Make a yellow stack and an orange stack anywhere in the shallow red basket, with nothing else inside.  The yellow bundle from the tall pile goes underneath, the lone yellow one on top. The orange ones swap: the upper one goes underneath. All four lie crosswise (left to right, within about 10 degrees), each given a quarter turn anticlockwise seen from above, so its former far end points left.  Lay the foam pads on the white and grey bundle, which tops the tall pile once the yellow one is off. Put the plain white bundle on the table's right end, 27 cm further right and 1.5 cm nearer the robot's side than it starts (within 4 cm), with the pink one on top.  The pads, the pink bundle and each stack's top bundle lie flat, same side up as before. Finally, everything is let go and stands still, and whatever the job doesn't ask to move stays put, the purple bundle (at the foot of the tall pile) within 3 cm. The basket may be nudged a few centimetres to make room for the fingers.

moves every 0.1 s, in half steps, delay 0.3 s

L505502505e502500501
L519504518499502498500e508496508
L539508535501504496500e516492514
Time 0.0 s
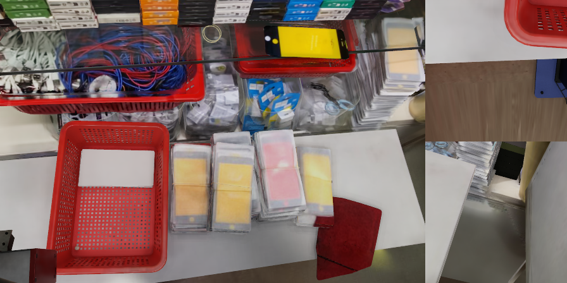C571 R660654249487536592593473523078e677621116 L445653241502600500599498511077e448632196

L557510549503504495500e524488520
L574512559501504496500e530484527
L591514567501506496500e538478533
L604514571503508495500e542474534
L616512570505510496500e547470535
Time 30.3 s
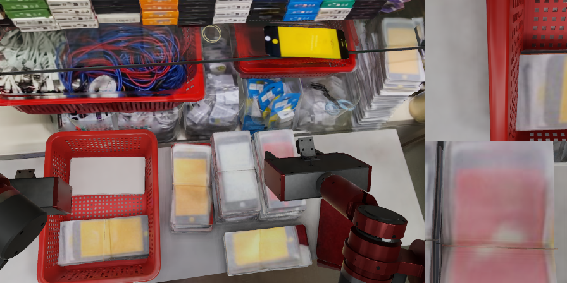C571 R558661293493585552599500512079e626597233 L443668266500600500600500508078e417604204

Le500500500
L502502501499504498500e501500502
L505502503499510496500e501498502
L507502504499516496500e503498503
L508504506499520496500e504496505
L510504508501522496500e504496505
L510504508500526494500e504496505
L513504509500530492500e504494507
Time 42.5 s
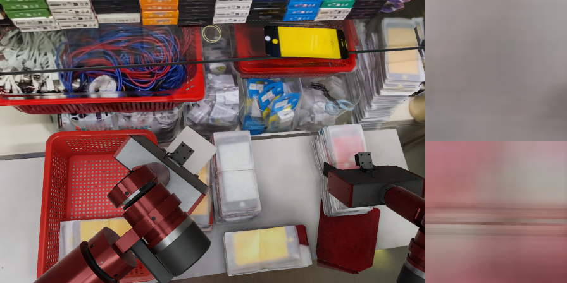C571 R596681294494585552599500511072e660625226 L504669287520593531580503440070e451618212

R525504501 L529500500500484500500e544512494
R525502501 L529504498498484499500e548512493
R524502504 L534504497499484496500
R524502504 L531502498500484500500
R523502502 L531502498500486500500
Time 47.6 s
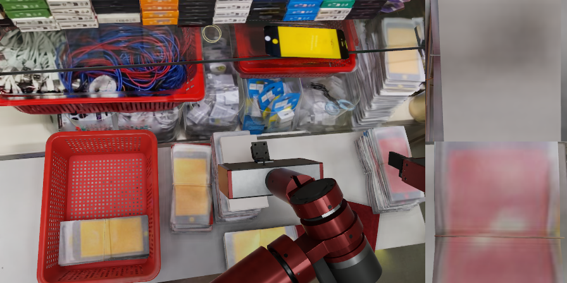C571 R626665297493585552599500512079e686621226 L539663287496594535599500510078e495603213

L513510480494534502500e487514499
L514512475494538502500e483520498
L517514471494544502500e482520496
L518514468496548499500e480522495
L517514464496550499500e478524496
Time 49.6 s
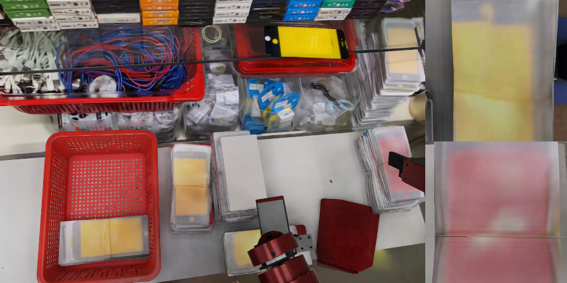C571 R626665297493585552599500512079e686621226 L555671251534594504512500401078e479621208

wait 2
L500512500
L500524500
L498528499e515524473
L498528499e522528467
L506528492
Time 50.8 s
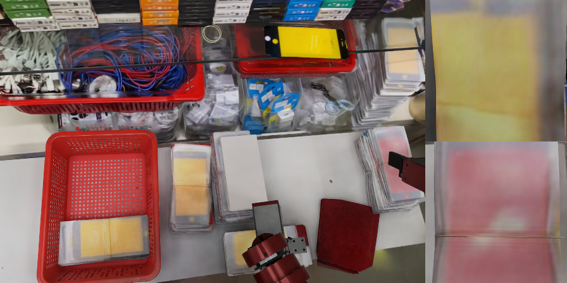C571 R626665297493585552599500512079e686621226 L555680250534594503511500401078e482625203

L501526498
L499524498
L499518498
L499512498e509508487
L498512501e511508487
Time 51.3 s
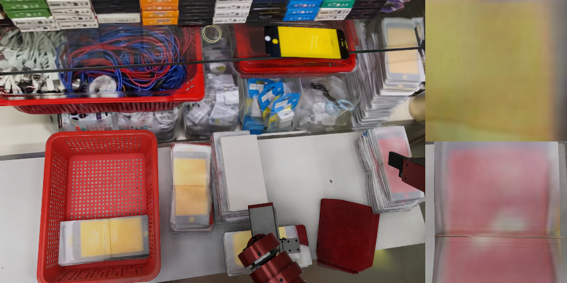C571 R626665297493585552599500512079e686621226 L555687250534594503511500401078e484628200

L501512498
L501506498
hold
L500502500500500500490
L500502500500500500490
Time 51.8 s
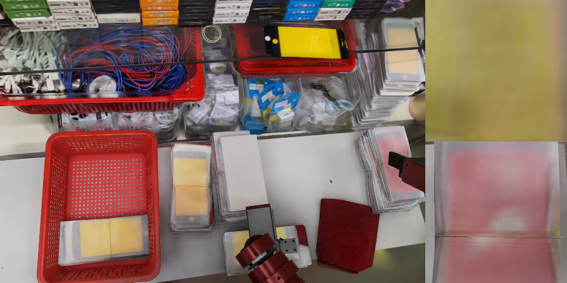C571 R626665297493585552599500512079e686621226 L555690250534594503511500401078e486629198

L500500500500500500495
L500500500500500500495
L500500500500500500495
L500488500500500500460
L500476500
L500474500
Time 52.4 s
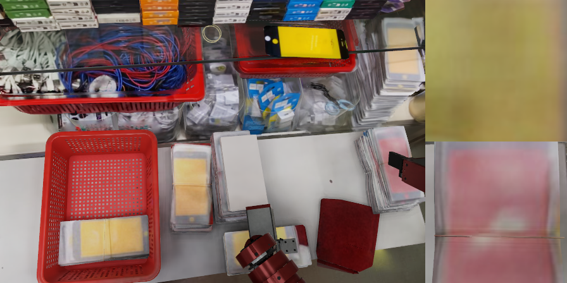C571 R626665297493585552599500512079e686621226 L555690250534594503511500401073e486629198

L500474500
L501472502
L502472501
L502474501
L500474500
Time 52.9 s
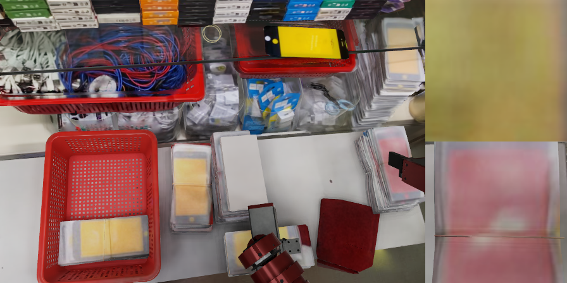C571 R626665297493585552599500512079e686621226 L555684250534594503511500401073e486628199

L500472500
L502472501
L502472501
L501472502
L501474502
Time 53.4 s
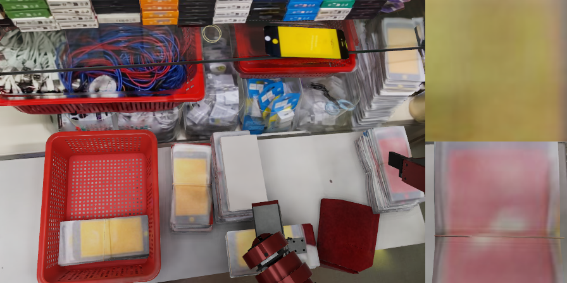C571 R626665297493585552599500512079e686621226 L555677250534594503511500401073e487627200

L502474499
L502472499
L501472502
L501484502
L501496502
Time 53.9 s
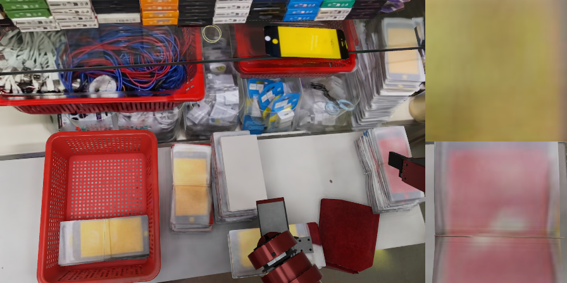C571 R626665297493585552599500512079e686621226 L555670250533594503511500401073e487625201

hold
hold
L492500502e498502499
L472500512e489506499
L442500524500502500490e481508499
L413500532e475510499
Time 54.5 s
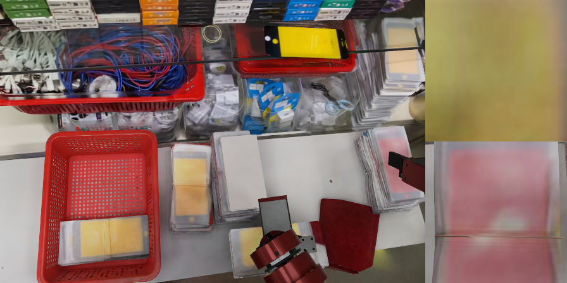C571 R626665297493585552599500512079e686621226 L555667250534594503511500401073e488624202

L390502536498502501490e468512496
L370504533e466512497
L356500529e461514494
L346502519e461514492
L342500508e462512492
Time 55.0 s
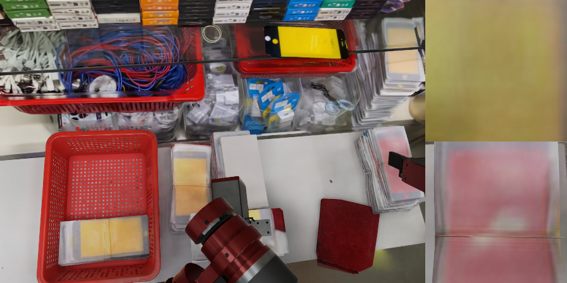C571 R626665297493585552599500512079e686621226 L532667258533594502508499400073e481627201

L349498495e462510492
L361498486e464508491
L378498479e471508491
L401498479502498499490e477506492
L429496482e484504494
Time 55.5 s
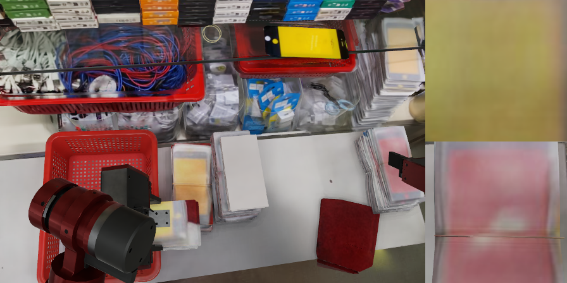C571 R626665297493585552599500512079e686621226 L491667259534594501508499400073e471631199

L459498486e491502496
L484500496e495502497
hold
hold
hold
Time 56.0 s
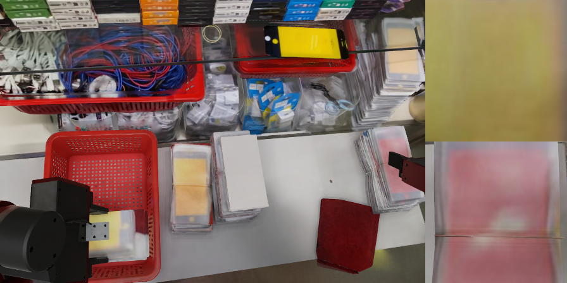C571 R626665297493585552599500512079e686621226 L471667255534594502509499400073e466632197

hold
L500512500
L500522500
L499526498
L499528498
L499528498
L499526498
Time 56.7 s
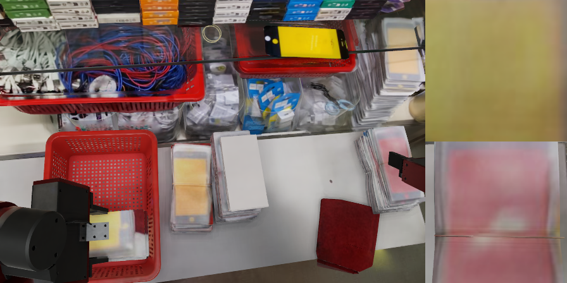C571 R626665297493585552599500512079e686621226 L471670255534594503509500400073e466633196

L499516498
L499514498
L500520500
L499516498
L499514498
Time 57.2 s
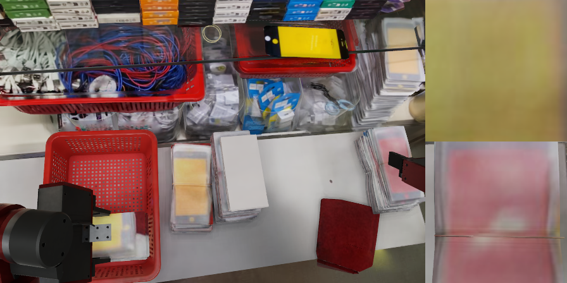C571 R626665297493585552599500512079e686621226 L471676255534594503509500400073e465634194

L500516500
L499516498
L499512498
L499510498
L500512500
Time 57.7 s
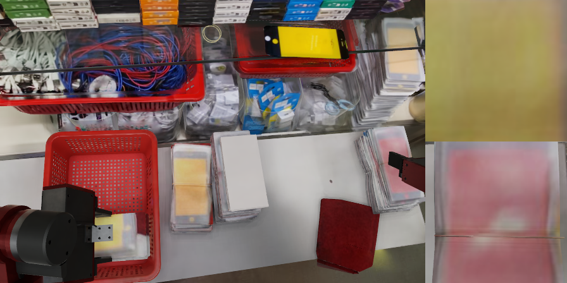C571 R626665297493585552599500512079e686621226 L471680255534594503509500400073e465635192

L500510500
hold
hold
L500490500502500499514
L499480498502500499506
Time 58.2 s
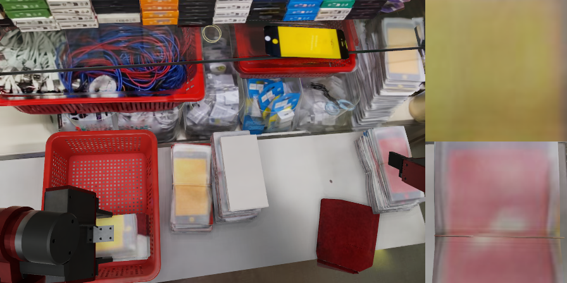C571 R626665297493585552599500512079e686621226 L471683255534594503509499400073e465636191

L500478500
L501476502
L501486502
hold
hold
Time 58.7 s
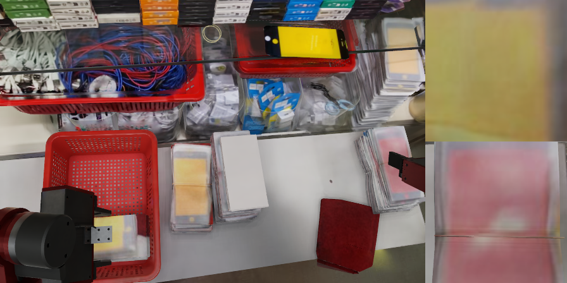C571 R626665297493585552599500512079e686621226 L471679254534594503509500400080e465636192

hold
L500488500
L500478500
L501476502
L501476502
L501474502
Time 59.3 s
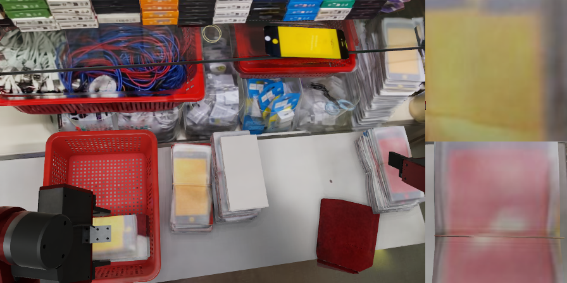C571 R626665297493585552599500512079e686621226 L471676254534594503509500400080e465635193

L501474502
L501486502
hold
hold
hold
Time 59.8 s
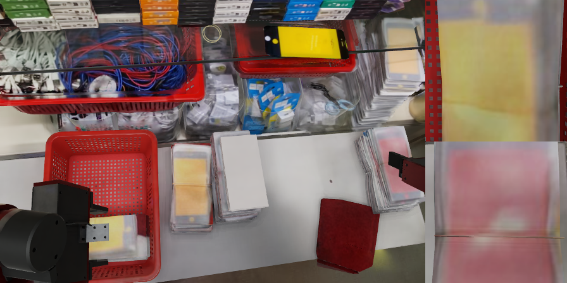C571 R626665297493585552599500512079e686621226 L471670255534594503509500400080e466633195

Le499498502
L504500501498498501500e501498502
L510500506496494501500e501496504
L513500509494490502500e502496506
L517502510494486502500e504496507
L520502511494484502500e506496507
L524500512492482502500e506494509
